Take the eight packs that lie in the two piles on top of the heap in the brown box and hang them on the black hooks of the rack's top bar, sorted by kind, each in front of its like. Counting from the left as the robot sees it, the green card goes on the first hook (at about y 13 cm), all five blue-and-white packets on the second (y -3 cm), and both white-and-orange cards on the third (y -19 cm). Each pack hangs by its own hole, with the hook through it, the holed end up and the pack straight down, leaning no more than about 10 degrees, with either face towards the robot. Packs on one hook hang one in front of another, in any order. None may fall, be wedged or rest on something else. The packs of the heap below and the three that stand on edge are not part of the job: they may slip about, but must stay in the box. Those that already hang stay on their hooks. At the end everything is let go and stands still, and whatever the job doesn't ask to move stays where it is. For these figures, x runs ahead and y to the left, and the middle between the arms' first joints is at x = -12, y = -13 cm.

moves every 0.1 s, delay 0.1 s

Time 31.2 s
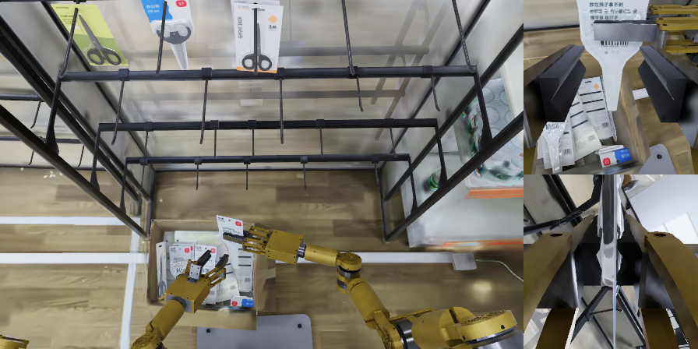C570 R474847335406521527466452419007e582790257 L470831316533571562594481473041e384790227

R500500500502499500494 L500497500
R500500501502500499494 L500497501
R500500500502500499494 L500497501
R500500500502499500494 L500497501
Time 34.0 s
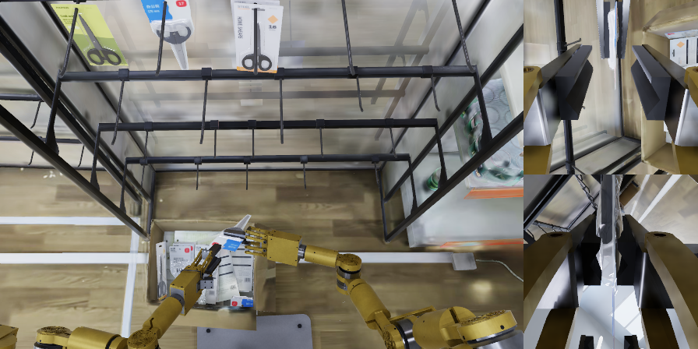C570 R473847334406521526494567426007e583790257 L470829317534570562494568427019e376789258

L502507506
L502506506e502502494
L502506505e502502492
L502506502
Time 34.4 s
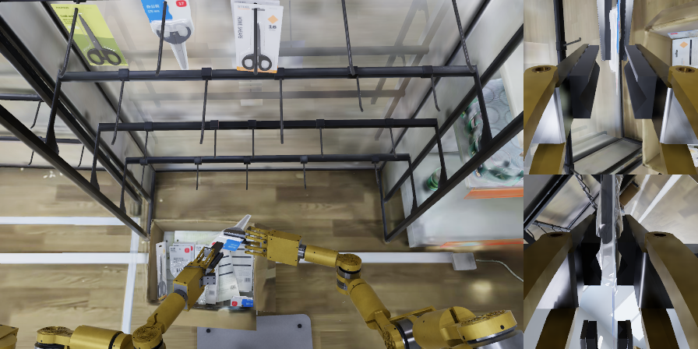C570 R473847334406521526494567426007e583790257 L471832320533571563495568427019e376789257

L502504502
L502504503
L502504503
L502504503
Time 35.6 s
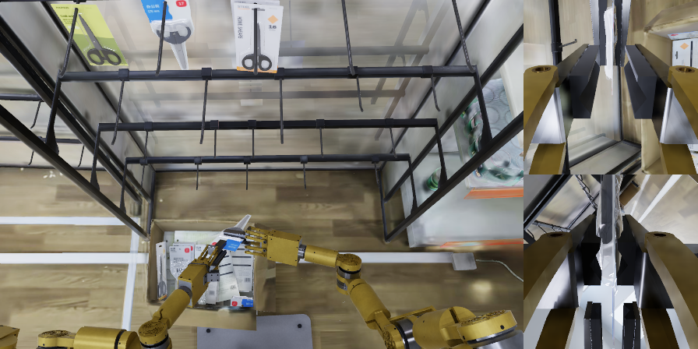C570 R473847334406521526494567426007e583790257 L473836323533571563495568427019e377789256

L501502501
L501502501
L501501502
L501501502
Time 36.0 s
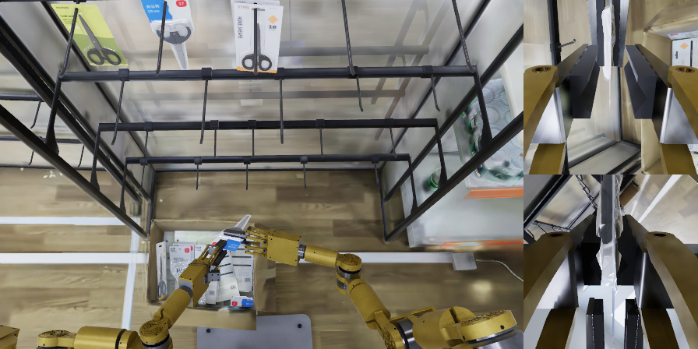C570 R473847334406521526494567426007e583790257 L473837323533571563494568427019e378789255

L501501502e503501495
L501502501e503501494
L501503500
L500501500499500500481
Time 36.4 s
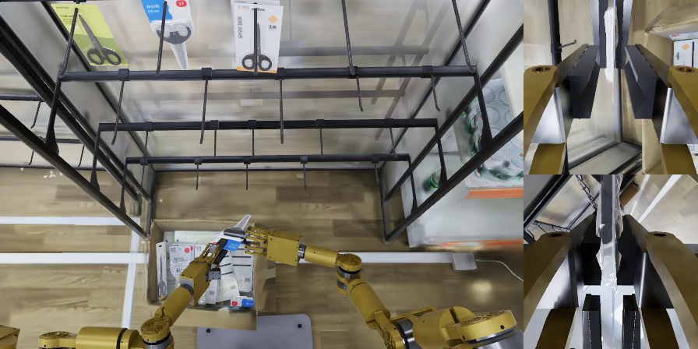C570 R473847334406521526494567426007e583790257 L474837324533571563495568427019e378790255

L500500500499500501481
L501499500500500500491
L501499500
hold
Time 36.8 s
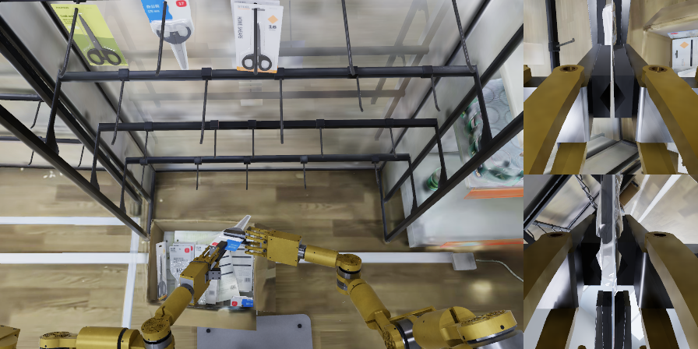C570 R473847334406521526494567426007e583790257 L473837324533571562494567426002e378790255

hold
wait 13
R500500500500500500539
R500500500500500500539
R500500500500500500531
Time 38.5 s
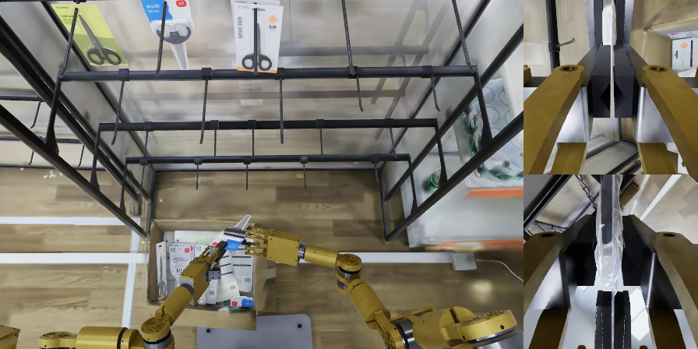C570 R473847334406521526494567426033e583790257 L473837324533571562495567426002e378790255

R500500500500500500512
hold
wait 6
L494502502
L489503504
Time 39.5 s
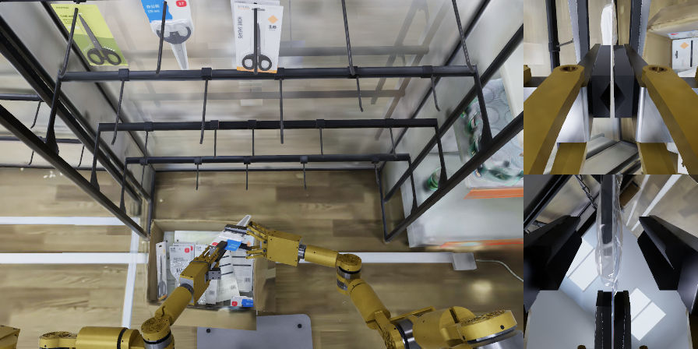C570 R473847334406521526494567426043e583790257 L472837325533571562494567426002e376789255

L485503504
L485503504
L485504504
L485504503
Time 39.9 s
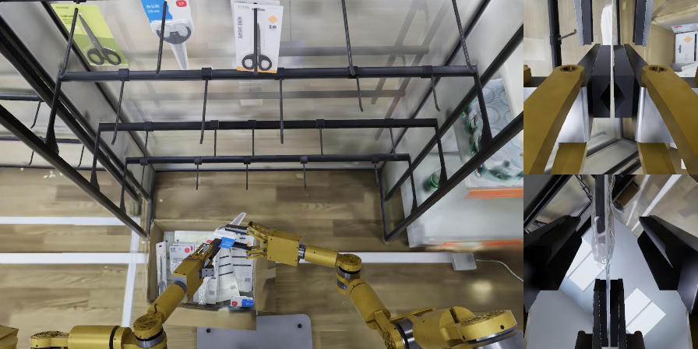C570 R473847334406521526494567426043e583790257 L467838326533571563495568427002e371789255

L485503503
L485504503e489500492
L485504503499500501499e490500492
L485506501
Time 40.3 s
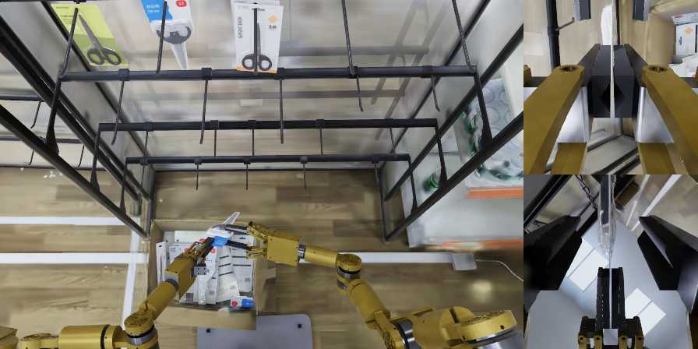C570 R473847334406521526494567426043e583790257 L462840328532571562494567426002e366788254

L486504502498500501499
L485505502
L486504504498500500499
L485504503
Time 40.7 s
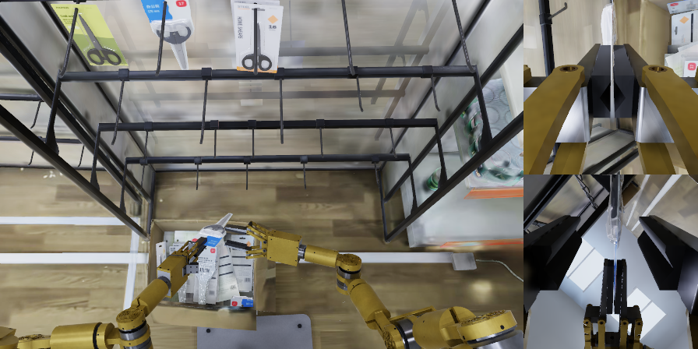C570 R473847334406521526494567426043e583790257 L456842328532574560493565424002e363788253

L485504502496499501499e495500496
L486507500494498502499e500501497
L489506499494498500499
L489506500494499500499
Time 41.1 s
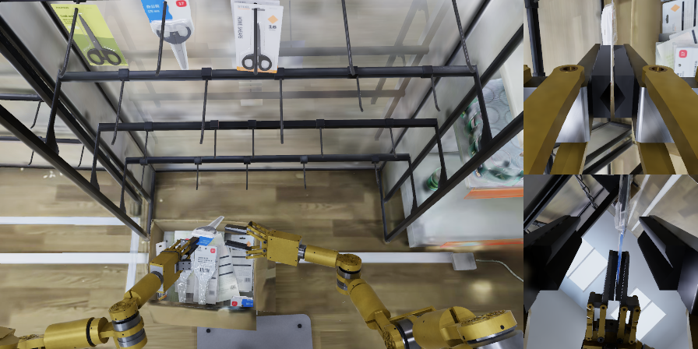C570 R473847334406521526494567426043e583790257 L451845328530578555494559419002e360787254

L486506501494499501499
L492503502497499501499
L492503502496499501499e502501500
L489506500494499501499e502501501
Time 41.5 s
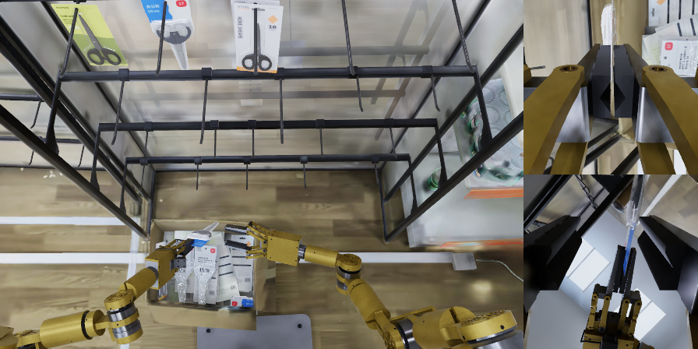C570 R473847334406521526494567426043e583790257 L445848328528583548493551414002e359786256

L488506500494498500499
L488506500494499501499
L488506501494499502499
L488505502494499501499
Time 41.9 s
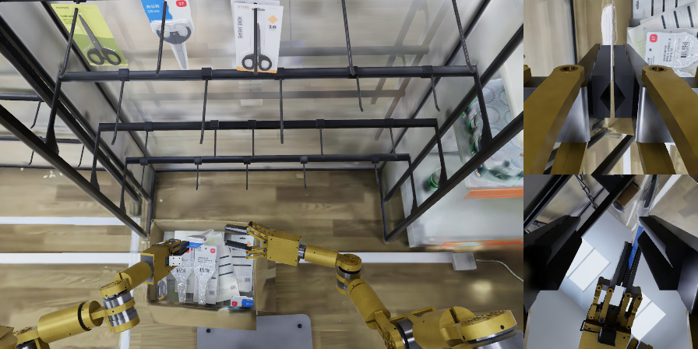C570 R473847334406521526494567426043e583790257 L441850327526587541494544410002e359786258

L487506501494499501499
L486507502494498502499e503500504
L487507501494498502499e504500504
L491506500494498500499
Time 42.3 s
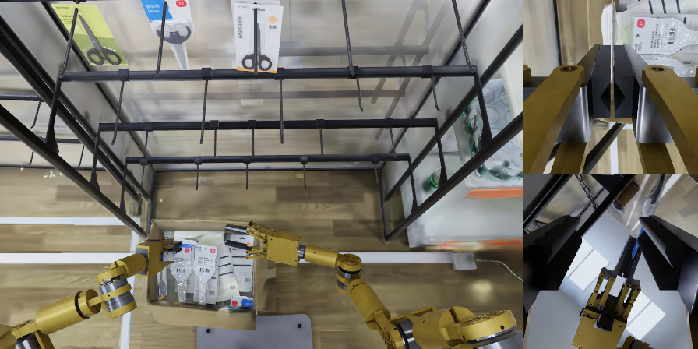C570 R473847334406521526494567426043e583790257 L436854327523592533495535406002e359785261

L489505501494499501499
L487506501494499501499
L489505502495499501499
L489505501495499501499
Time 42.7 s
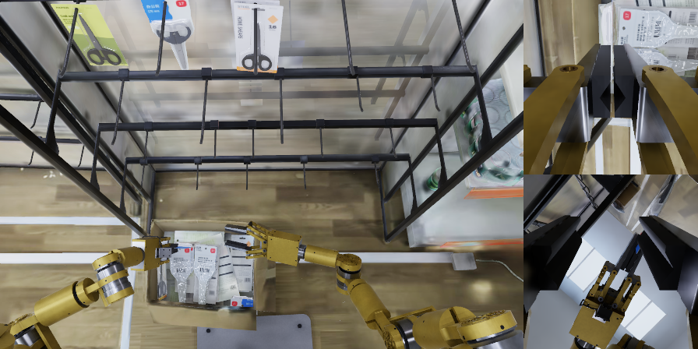C570 R473847334406521526494567426043e583790257 L432856326521594525496526404002e359784264

L491504501496499501499
L492504501496499501499e504500503
L494503501497499501499e504501502
L496503500497499500499
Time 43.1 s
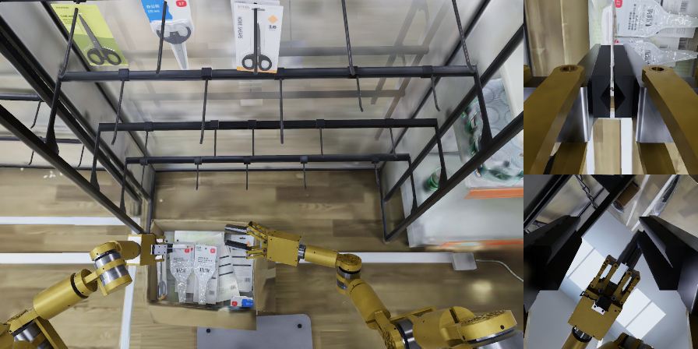C570 R473847334406521526494567426043e583790257 L428858327519596520496521402002e359784266

L495503500497500500499
L494503501497499501499
L494503501
L496502501498500500499
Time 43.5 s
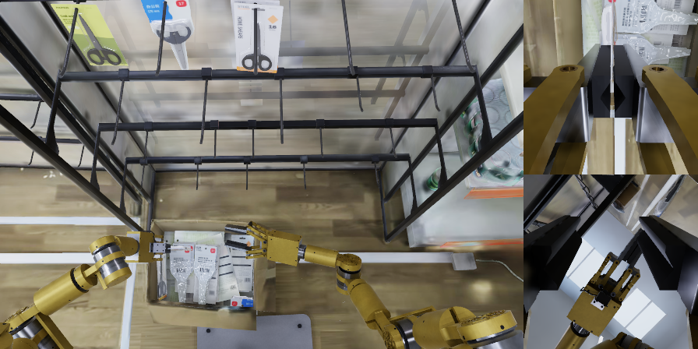C570 R473847334406521526494567426043e583790257 L426859326518597516497517401002e359783268

L495502499
L496501501498499501499
L496502500
L498501501
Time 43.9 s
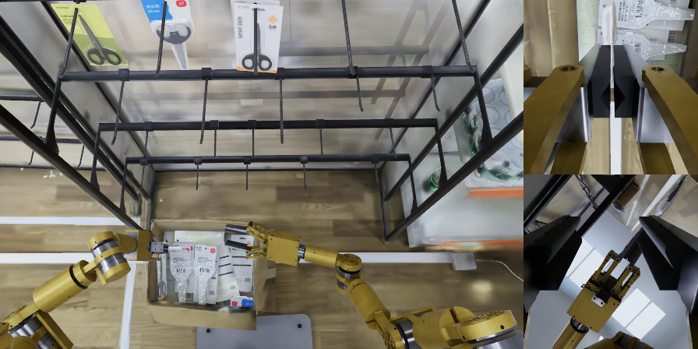C570 R473847334406521526494567426043e583790257 L424860326518598513497514401002e359783269

L497502500499500500499
L497502500498500500499
L497501501
L498501501499499500499
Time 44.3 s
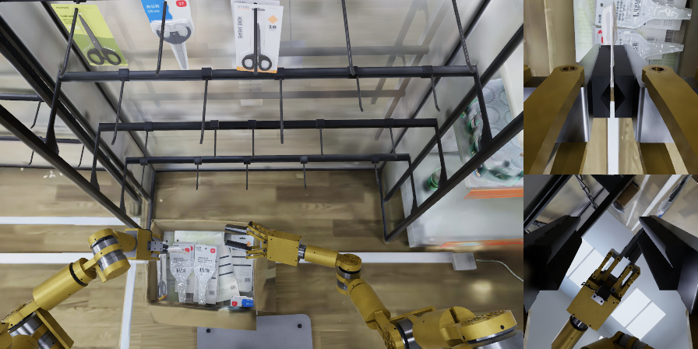C570 R473847334406521526494567426043e583790257 L424861326518598511498512401002e359782270

L497502500
L497501500499500501499
L497501500
L498501501499500500499
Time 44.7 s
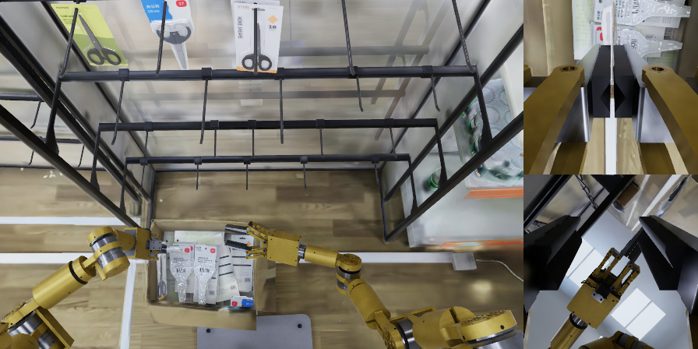C570 R473847334406521526494567426043e583790257 L423861326517598511498511401002e359782270

L498502500
L498501500498499500499
L497501500
L498500501
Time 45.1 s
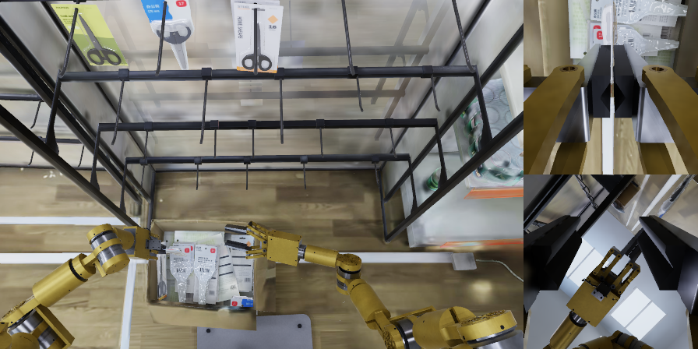C570 R473847334406521526494567426043e583790257 L422862326517598508499509400002e359782271

hold
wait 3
R503500502499501500500e502501499
R511501505497502500500e506502498
R521501508495503501500e512503496
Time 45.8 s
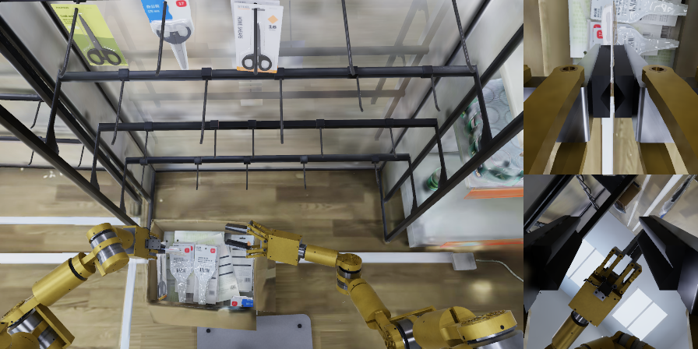C570 R475847335406520527493566425043e585790256 L422862326517598508499509400002e359782271

R532501512492505502500e519505495
R541500514490506502500e525505493
R548498513489506502500e530506491
R552495511488506503500e534505489
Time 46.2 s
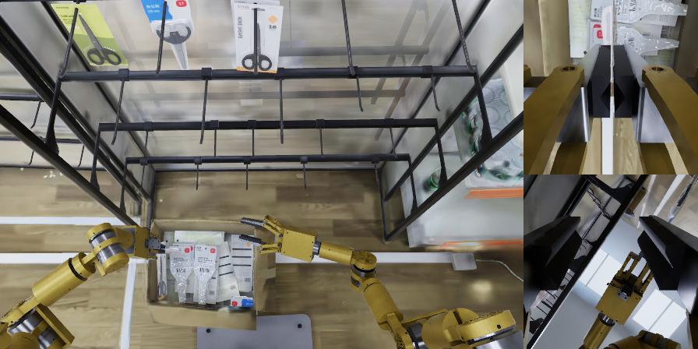C570 R493845341408521532482551416043e596792253 L422862326517598508499509400002e359782271

R553491509487506504500e537503489
R552488505487505504500e539502488
R550485500487504504500e540500488
R546482496487503504500e540498488
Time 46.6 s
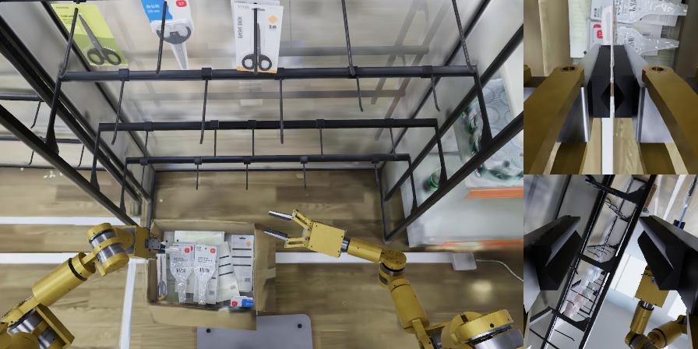C570 R511839343408520535473533410043e608793249 L422862326517598508499509400002e359782271

R541480492487501504500e539496489
R535479488487500504500e537494491
R529479485487499503500e534493491
R523481483489498502500e531492492
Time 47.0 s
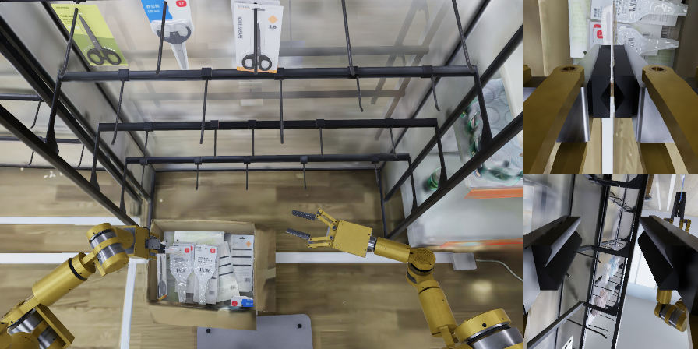C570 R526828337407520531470509405043e624791244 L422862326517598508499509400002e359782271

R518483484491498502500e527492494
R513486484492498502500e522493495
R509490487494498501500e516495497
R505494492496499500500e509497498
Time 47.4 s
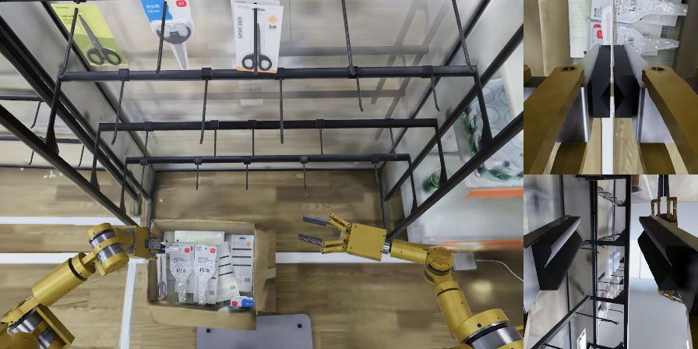C570 R530823332406520527472498404043e631789242 L422862326517598508499509400002e359782271

R502498497e504499499
hold
hold
hold
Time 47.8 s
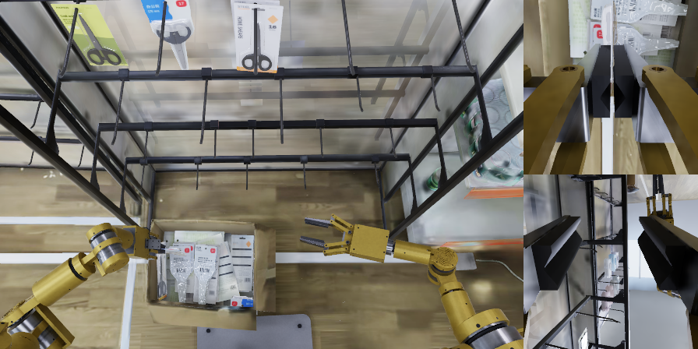C570 R531822331406520527472497404043e633788242 L422862326517598508499509400002e359782270

hold
L495514505501499501499e499501497
L482542511502497502499e496503488
L475548509502496503499e494504486
L483527500501498502499e496502491
L494507498
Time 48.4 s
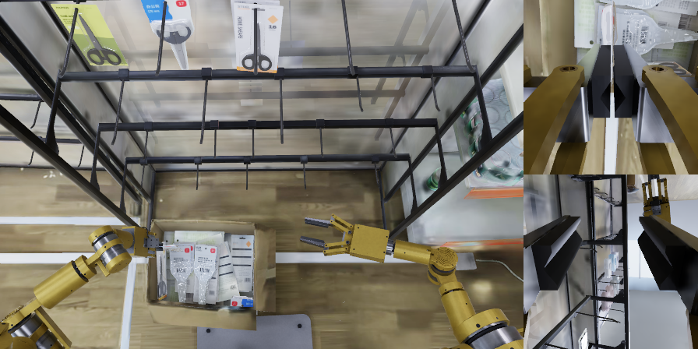C570 R531822331406520527472497404043e633788242 L416875330515598512502512401002e357783268

hold
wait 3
L500501500
L500502501
L500502501
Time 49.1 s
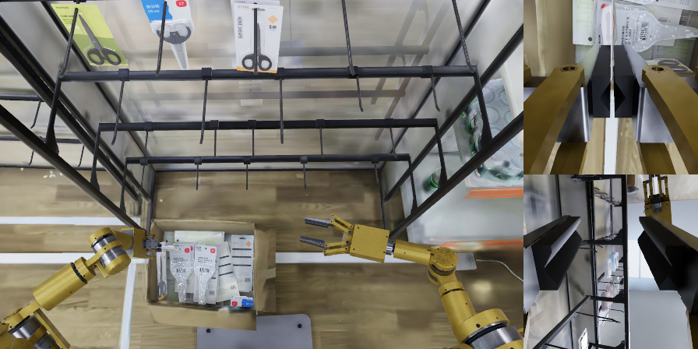C570 R531822331406520527472497404043e633788242 L415876330515598512502512401002e357783267

L500503501499499501499
L501503500
L501502501
L500502500
